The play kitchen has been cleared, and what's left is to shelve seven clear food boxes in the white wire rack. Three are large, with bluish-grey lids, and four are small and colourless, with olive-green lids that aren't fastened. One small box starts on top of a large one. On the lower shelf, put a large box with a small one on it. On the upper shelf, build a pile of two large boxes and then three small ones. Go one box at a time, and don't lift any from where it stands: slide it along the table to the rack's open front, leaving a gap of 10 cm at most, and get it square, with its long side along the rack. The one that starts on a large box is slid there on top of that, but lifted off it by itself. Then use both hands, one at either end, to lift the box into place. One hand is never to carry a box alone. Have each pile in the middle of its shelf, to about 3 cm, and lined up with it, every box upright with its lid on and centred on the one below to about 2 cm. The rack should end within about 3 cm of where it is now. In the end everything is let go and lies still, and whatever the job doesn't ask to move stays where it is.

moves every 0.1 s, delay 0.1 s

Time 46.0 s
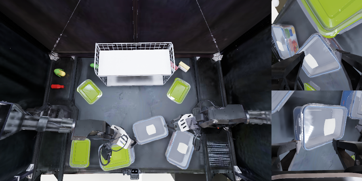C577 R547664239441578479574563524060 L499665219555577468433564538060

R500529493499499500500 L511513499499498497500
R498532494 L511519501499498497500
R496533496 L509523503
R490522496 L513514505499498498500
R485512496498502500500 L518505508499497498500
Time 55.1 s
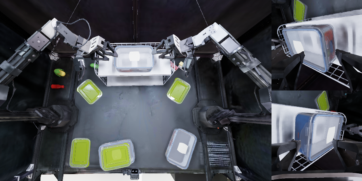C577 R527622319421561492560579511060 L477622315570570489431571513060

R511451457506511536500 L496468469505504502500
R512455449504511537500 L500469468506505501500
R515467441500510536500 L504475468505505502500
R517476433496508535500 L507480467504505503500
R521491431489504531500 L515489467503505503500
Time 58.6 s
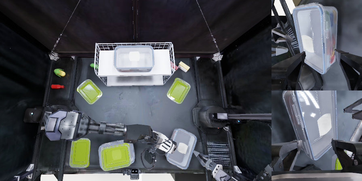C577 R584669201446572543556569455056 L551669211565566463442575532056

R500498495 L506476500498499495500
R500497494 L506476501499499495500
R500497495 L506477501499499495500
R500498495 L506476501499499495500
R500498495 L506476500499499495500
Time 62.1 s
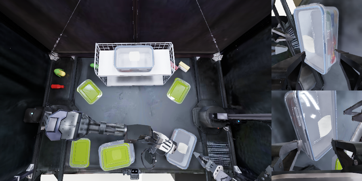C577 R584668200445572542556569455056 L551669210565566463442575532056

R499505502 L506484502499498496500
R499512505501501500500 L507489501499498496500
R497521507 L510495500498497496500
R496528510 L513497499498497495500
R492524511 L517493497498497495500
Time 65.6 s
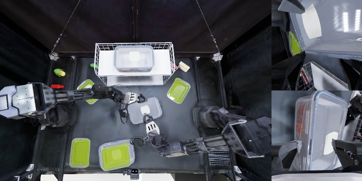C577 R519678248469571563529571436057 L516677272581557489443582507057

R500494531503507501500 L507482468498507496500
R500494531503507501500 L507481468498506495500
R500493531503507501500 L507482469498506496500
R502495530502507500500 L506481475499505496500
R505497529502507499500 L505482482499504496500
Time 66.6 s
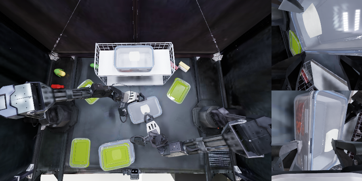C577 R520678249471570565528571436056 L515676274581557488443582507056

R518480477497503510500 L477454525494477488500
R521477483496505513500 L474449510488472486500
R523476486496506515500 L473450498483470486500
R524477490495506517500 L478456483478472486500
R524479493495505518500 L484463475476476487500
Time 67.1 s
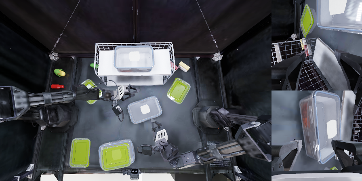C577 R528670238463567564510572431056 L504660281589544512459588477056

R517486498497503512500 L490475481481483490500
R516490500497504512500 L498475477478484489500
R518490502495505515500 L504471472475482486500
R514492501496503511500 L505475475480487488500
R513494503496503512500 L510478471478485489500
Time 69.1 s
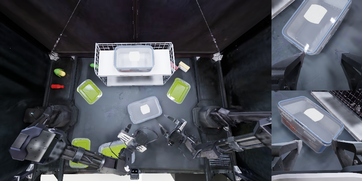C577 R541673245436546561446529421056 L504672235519572566584523451059

R505511514500503500500 L497502501494483503500
R506509513500503499500 L499498503496487501500
R506507511 L503493503497493499500
R506505510 L504490503498497497500
R506504509 L506488504499498496500
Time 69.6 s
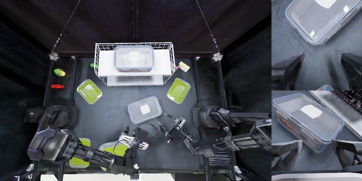C577 R541676247436546561444526422056 L501677234501577564590527466059

R505503509 L506488504500499496500
R505504508 L506488505500499497500
R506504508 L506488505500499497500
R506503508 L506488504499499497500
R505503508 L506487505499499496500
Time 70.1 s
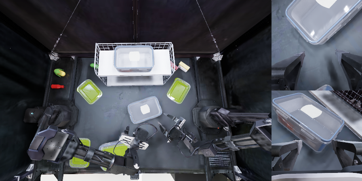C577 R541676247436547561444526422056 L501677234500577564590527467059

R506503508 L506487504499500496500
R505503508 L506487505499500496500
R505503508 L506487505500499496500
R506503508 L505487506500499497500
R506503508 L505487505500499497500
R506503508 L505487505499499497500
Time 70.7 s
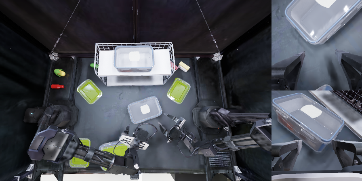C577 R541676247436547561444526422056 L501677233500577563590527467059

R506503508 L506487505499499497500
R506503508 L506487505500500497500
R504502507 L506487505500500496500
R503502505 L506487505499499496500
R501501503 L506487504499499497500
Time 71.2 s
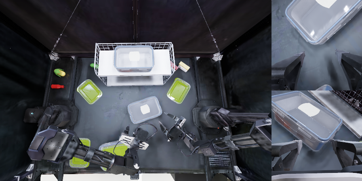C577 R542676248437547562443528422056 L501677233500577564590527467059

R501501502 L505487505499499497500
R501501502 L505487505500499497500
L506488505500500497500
L506487505500500496500
L506487505499500496500
L506488504499500497500
L505487505500499497500
L505487505500499497500
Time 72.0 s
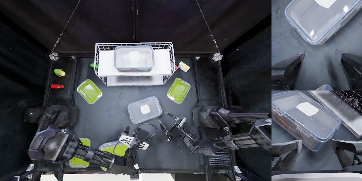C577 R542677249438547563443528423056 L501677233501577563590527467059

L505487505500500497500
L506487505499500497500
L506488504499500497500
R501503503500498500500 L508490507500498496500
R502506506500497500500 L511491509499497496500
R501514510500496500500 L511499514500497497500
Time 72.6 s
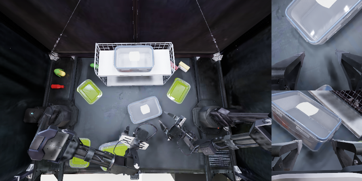C577 R542677249437547562444528422056 L501677234500577564590527467059

R499521512500496500500 L511506519500497497500
R497522514500497500500 L507505522500497496500
R496519516 L503501522499498496500
R495511516 L499496523500499497500
R494503516 L499488523500500496500
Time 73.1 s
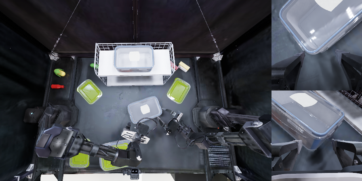C577 R541685255435546560446527420056 L502684240498577564591527470059

R491498510499499501500 L505483519500500495500
R488497505 L510481516499500495500
R486496498499499502500 L513483515500500495500
R485496494500498502500 L515484515500500495500
R485495490500496502500 L515481516501500495500
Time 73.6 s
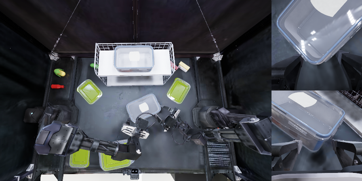C577 R538685259434546559447526420056 L502685245498577564591527470059

R485495489500496502500 L513479518502501494500
R482494492500497502500 L511478523504504493500
R480493496500498503500 L509476528505507491500
R476493500500501504500 L505475534508511489500
R474493503500503504500 L502475538510513489500
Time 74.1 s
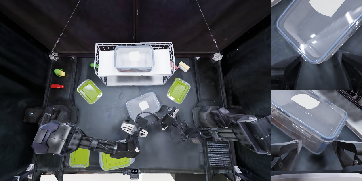C577 R536685262436546561444527422056 L502685249503574567590527466060

R470492506501505504500 L497477539512516489500
R467491506501507504500 L495478538514519488500
R464491502501508504500 L492479532514521487500
R461491498500508504500 L490481524514523487500
R461490490500506504500 L490482512513522488500
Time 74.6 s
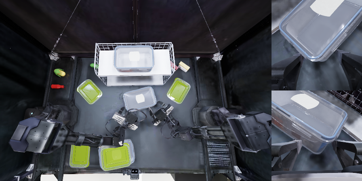C577 R529686269447545572431527433057 L493685262525560576584526452060

R461490484500505505500 L491483502513521489500
R467490480500501504500 L497484495510516491500
R472490479500497504500 L503485490507512493500
R478490481500495504500 L508485490504508494500
R480489481500494504500 L511485490502507495500
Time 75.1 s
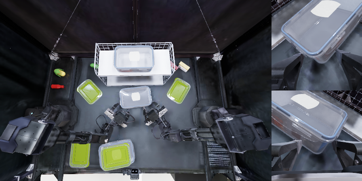C577 R522686269455544578424527441057 L485685266541547578578526443060

R482490483499494504500 L513486492502506496500
R482489483500494504500 L513485492501506496500
R482489483500494504500 L512486493501506497500
R482489484500494504500 L513485492501506496500
R482490484500494503500 L513486492501506496500
R482489484500494504500 L513485492501506496500
R479489480499495504500 L513484494501507496500
R477489477499496504500 L512482495501509496500
R476489476499497504500 L512482496501511495500
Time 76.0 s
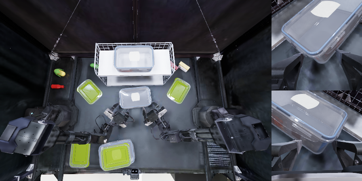C577 R521686268456544579423527442057 L485685266543546578577526442060

R477488477499498505500 L512482498501511495500
R477480479499497505500 L513477497501510495500
R477473480499495506500 L514472496501509495500
R478464485500494506500 L515464497501507495500
R478454489500494507500 L515458497501507496500
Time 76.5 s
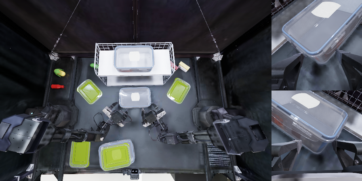C577 R521685267461545581420527447057 L484683267548546575573526437060

R478454495500493507500 L515456502501506495500
R479455501500492506500 L514458507501506495500
R479461509501492506500 L514463514501506495500
R479465514501491506500 L515467516502507495500
R479471511502491505500 L515473512502507496500
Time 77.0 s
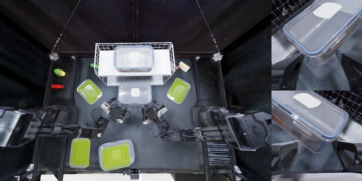C577 R520676271461545581419526447057 L484674273547546575574526438060

R479474505502491505500 L516476507502508496500
R479477495502491505500 L517479498502508496500
R480479489502491504500 L516481493502508496500
R480479486501491505500 L516481489503508496500
R480480485501491505500 L516482489503508496500
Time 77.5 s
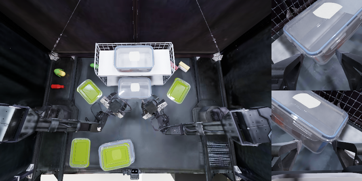C577 R520673278461545581419526447057 L484671280547546575574525438060

R480480485501491505500 L516482489503508496500
R480480486502491505500 L516482489502508496500
R480480485501491505500 L517482489502508496500
R480480486501491505500 L517482489502508496500
R480480486502491505500 L516483489502508496500
R480480485502491505500 L517481488502508496500
R480480485502491505500 L516482489502508496500
R480480485502491505500 L516482488502508496500
R480480491502491505500 L517483494502508496500
R479480497502491505500 L516484501503509496500
R478483512502490504500 L516486515503509496500
R477485522502490504500 L516488525503508497500
R476489528502490504500 L517492530503508497500
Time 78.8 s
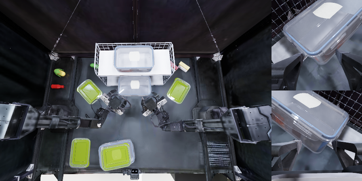C577 R520674284461545581420527446057 L483672286547545575574526438060

R476493528503490503500 L517496531503509498500
R475496522503490503500 L519499526503509498500
R473499517503490503500 L520501521503510499500
R472498509503490503500 L522500512503509498500
R470498504503490504500 L524498506504509497500
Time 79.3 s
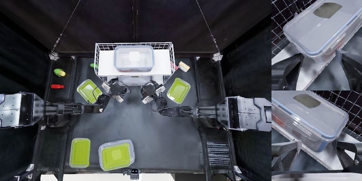C577 R519677301461544581420526446057 L483675302548545576574525438060

R473497498502491504500 L523497500503508497500
R475495494502492504500 L522496497503507497500
R477492492502493504500 L520492494503507496500
R479491492502494503500 L519489493503506496500
R479488490502494503500 L519486492503506497500
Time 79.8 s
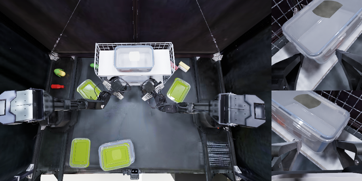C577 R519682306459544580421526445057 L483681308547546575574526438060

R478488489502494503500 L519486491503506497500
R479488489502494503500 L519486491503506497500
R479488489501494503500 L519487491503506497500
R479488489501494503500 L519487490503506497500
R479488489501494504500 L519487490502506497500
R479488489501494504500 L519486490502506497500
R479488489501494503500 L519486490502506497500
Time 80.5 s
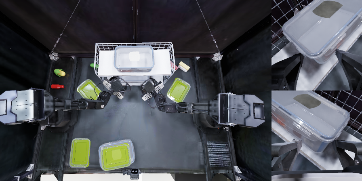C577 R519682306459544580421527445057 L483681308547545575574526438060

R481489491501495503500 L518487493502505497500
R485490495501497503500 L516487495502504497500
R491490494501498503500 L509489494501503497500
R496491493501499502500 L503490493501502498500
R500490485 L499489486
R503490477500499502500 L496488478501501498500
R503487465 L495487469
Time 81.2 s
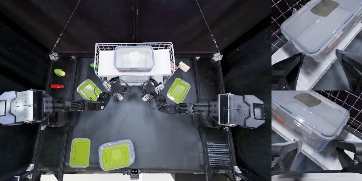C577 R520683304460544580421527446056 L483681305548546575573526437060

R503487457 L495488461
R501488447 L498487453
R500488442 L499487448500501498500
R498487443499496502500 L496483443499502498500
R496486446498494503500 L492480441498502498500
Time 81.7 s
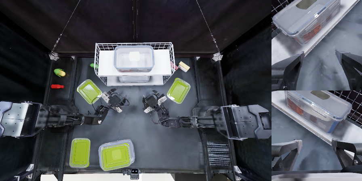C577 R522681284459544580421526445056 L482679285549546574573525436060

R494486451496489504500 L483473438495504498500
R494488453495484503500 L475470437492507498500
R492488454494480503500 L471465436489510497500
R492488453494478504500 L471464435486511496500
R492489448493476504500 L471466433483514496500
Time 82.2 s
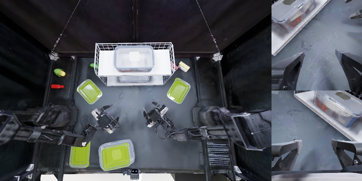C577 R520679266446547570431522431056 L475670259556551565567518428060

R492489445493475504500 L470468433482516497500
R491489440492472504500 L469471431481518499500
R490490435492470503500 L469473428480519500500
R486487428491468503500 L470482426482520503500
R483485422491467503500 L470488424485521505500
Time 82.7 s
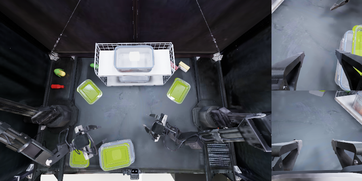C577 R516677241421551535465510407056 L459658225570565530545493411060

R481485420492467502500 L473505428492519508500
R479486421493469502500 L476518431497517510500
R478486432495474502500 L483530445502513510500
R480489442497478501500 L488534456505510509500
R483489459498485501500 L495527472506506506500
